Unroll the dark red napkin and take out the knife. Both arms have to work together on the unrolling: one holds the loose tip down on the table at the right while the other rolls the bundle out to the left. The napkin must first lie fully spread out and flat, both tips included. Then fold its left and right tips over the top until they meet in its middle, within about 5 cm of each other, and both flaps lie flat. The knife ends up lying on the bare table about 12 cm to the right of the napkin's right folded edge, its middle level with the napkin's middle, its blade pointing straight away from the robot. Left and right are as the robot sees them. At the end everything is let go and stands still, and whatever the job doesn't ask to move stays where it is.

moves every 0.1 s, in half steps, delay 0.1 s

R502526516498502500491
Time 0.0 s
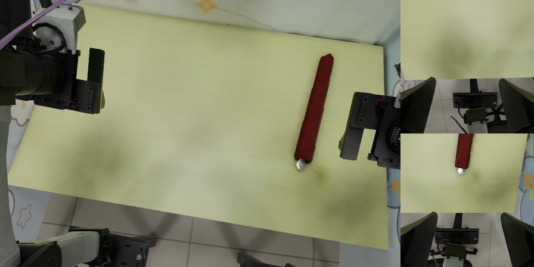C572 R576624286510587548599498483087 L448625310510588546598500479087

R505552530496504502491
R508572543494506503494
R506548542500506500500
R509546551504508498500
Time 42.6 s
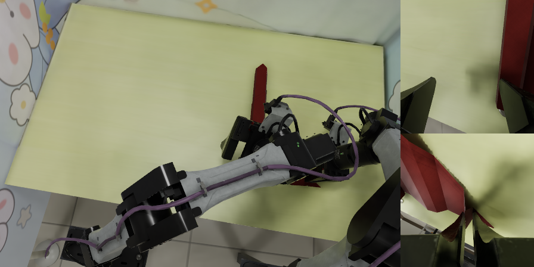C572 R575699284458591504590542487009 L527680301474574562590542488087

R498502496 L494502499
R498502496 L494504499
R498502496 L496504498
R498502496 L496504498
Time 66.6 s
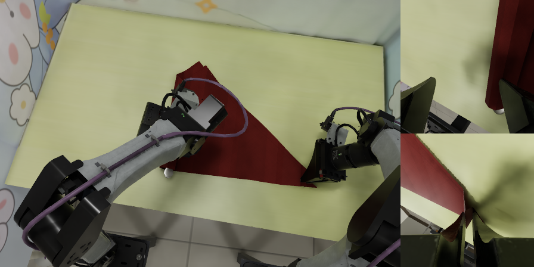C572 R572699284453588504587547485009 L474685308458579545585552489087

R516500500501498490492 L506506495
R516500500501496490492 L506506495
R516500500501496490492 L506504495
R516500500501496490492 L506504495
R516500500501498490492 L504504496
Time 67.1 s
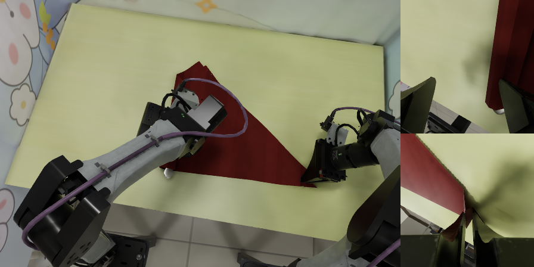C572 R572699284453588504587547485009 L474685308458579546585552488087

R516500500501498490492 L504504498
R516500500501496490492 L504504498
R516500500501496490492 L502502498
R516500500501496490492
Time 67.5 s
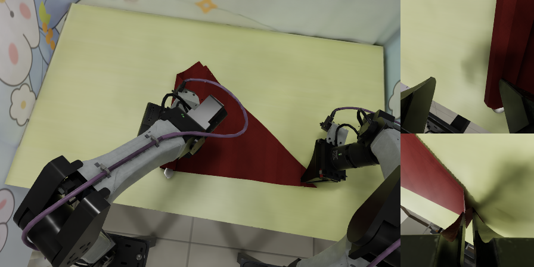C572 R572699284453588504587547485009 L475685307459580545585551488087

R516500500501498490492
R516500500501496490492
R516500500501496490492 L517496494
R516500500501496490492 L535494488502500500500
R516500500501498490492 L549502487
R516500500501498490492 L561512488504500500500
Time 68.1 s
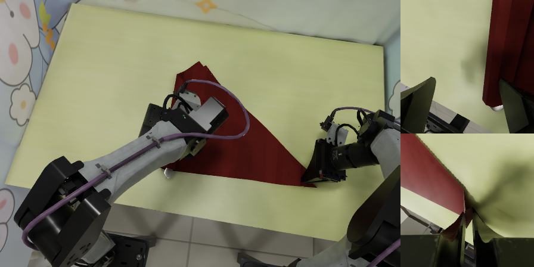C572 R572699284453588504587547485009 L477685306460580545586550487087

R516500500501496490492 L546528493
R516500500501496490492 L524538496500494504500
R516500500501496490492 L506538503502492504500
R516500500501496490492 L503536506502494502500
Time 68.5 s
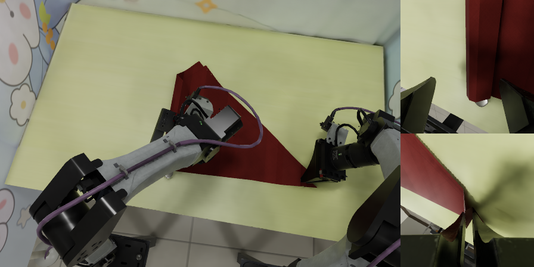C572 R572699284453588504587547485009 L482688305461580546586550485087

R516500500501496490492 L485530508502494502500
R516500500501496490492 L463526508500494504500
R516500500501498490492 L449520509498494504500
R516500500501498490492 L443510514
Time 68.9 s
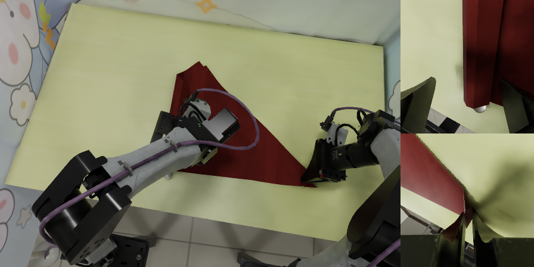C572 R572699284453588504587547485009 L480692305460580545586550487087

R516500500501496490492 L461490514
R516500500501496490492 L473482509
R516500500501496490492 L481476508
R516500500501496490492 L481472506500500504500
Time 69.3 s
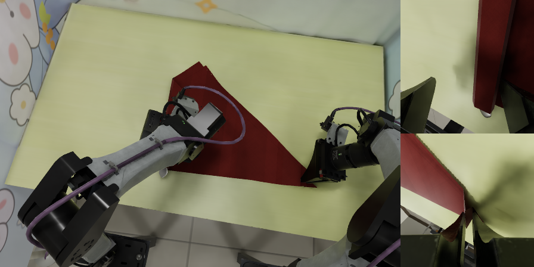C572 R572699284453588504587547485009 L475691306461580544586549488087

R516500500501496490492 L473470507
R516500500501496490492 L468468505498498504500
R516500500501498490492 L458472506497498506500
R516500500501498490492 L452476505495498507500
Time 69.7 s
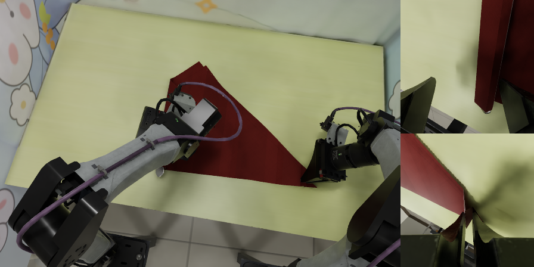C572 R572699284453588504587547485009 L473688307462581545587547488087

R516500500501496490492 L452482503495498509500
R516500500501496490492 L462488498495500509500
R516500500501496490492 L467496495495500509500
R516500500501496490492 L469498495495500509500
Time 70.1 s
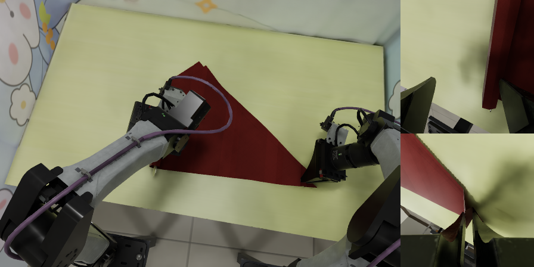C572 R572699284453588504587547485009 L468686308461581544587547489087

R516500500501496490492 L467500495495500507500
R516500500501496490492 L465500496495500507500
R516500500501496490492 L468502497495500507500
R516500500501498490492 L476502500
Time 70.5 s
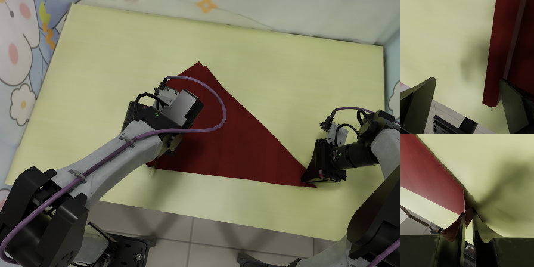C572 R572699284453588504587547485009 L464685308460581543586549488087

R516500500501496490492 L486502501
R516500500501496490492 L492500501
R516500500501496490492 L496500500
R516500500501498490492 L496500500
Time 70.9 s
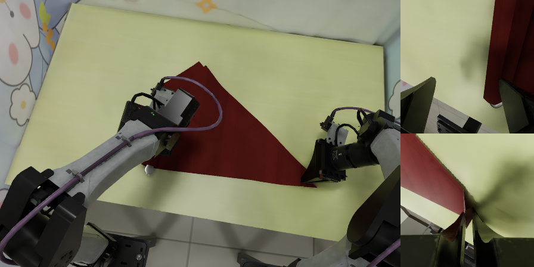C572 R572699284453588504587547485009 L462686308459581542586550487087

R516500500501498490492 L496500502
R516500500501496490492 L496498502
R516500500501496490492
R516500500501496490492
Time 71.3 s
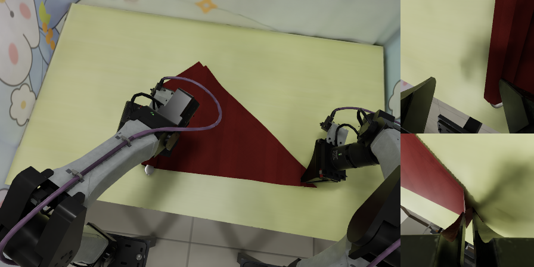C572 R572699284453588504587547485009 L462686308459581541585550487087

R516500500501496490492
R516500500501496490492
R516500500501496490492
R516500500501496490492
R516500500501496490492
R516500500501496490492 L517496492
R516500500501498490492 L532492483504500500500
R516500500501498490492 L546502481
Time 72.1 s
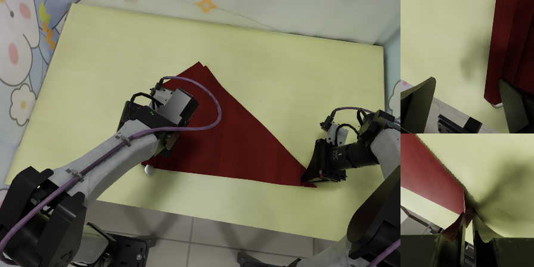C572 R572699284453588504587547485009 L462686308459581541585550487087

R516500500501496490492 L557510484506500499500
R516500500501496490492 L541520492
R516500500501496490492 L524532498502496502500
R516500500501496490492 L508536503502494504500
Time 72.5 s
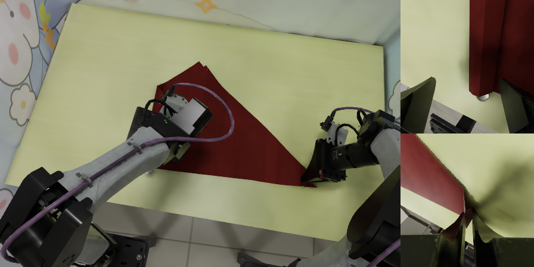C572 R572699284453588504587547485009 L469687305461581543586549486087

R516500500501496490492 L502536504502496504500
R516500500501496490492 L484532504500496504500
R516500500501496490492 L466526503498496504500
R516500500501496492492 L454520507498496504500
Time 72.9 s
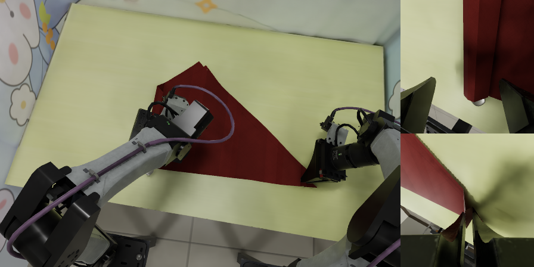C572 R572699284453588504587547485009 L469690305461581544586548487087

R516500500501498490492 L449512509498496504500
R516500500501496490492 L465496510
R516500500501496490492 L481482508
R516500500501496490492 L486478505
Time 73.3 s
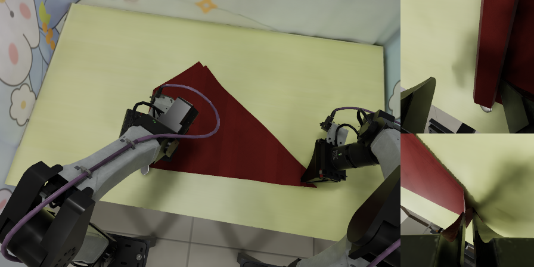C572 R572699284453588504587547485009 L462692306459581541586549489087

R516500500501496490492 L484476504
R516500500501496490492 L478474502496502504500
R516500500501496490492 L472472503496500504500
R516500500501496492492 L464476502494500505500
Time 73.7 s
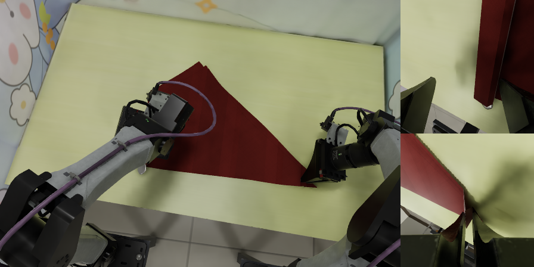C572 R572699284453588504587547485009 L460689307460581543587548489087

R516500500501496490492 L460478502494500505500
R516500502501496490492 L464482502494502505500
R516500500501496490492 L478490498494504505500
R516500500501496490492 L483496496492504503500
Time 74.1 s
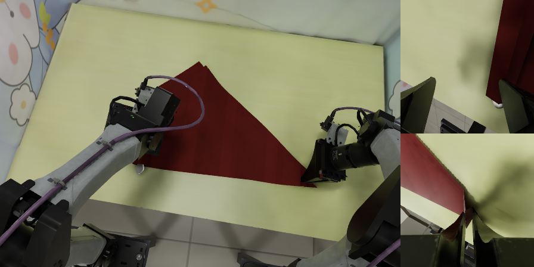C572 R572699284453588504587547485009 L454686308459581542587549491087

R516500500501498492492 L485500495492504503500
R516500500501496490492 L481502496492502503500
R516500500501496490492 L483502496494502501500
R516500500501496492492 L483502496
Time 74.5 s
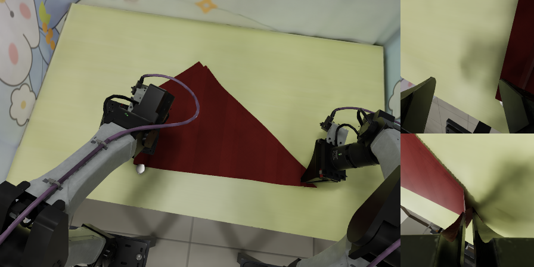C572 R572699284453588504587547485009 L451685309457581541586551490087

R516500500501496490492 L487504495
R516500500501496490492 L493504495
R516500500501496490492 L502506496
R516500500501496490492 L506506497
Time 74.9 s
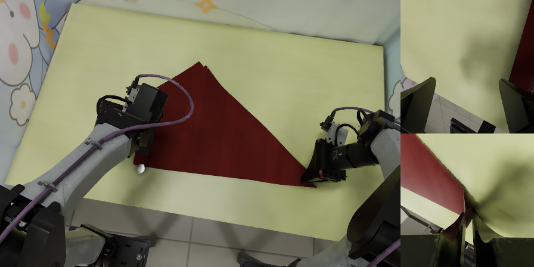C572 R572699284453588504587547485009 L448685308457581540585551489087

R516500500501496490492 L506506497
R516500500501496492492 L506506497
R516500500501496490492 L504506498
R516500500501496490492 L504504498
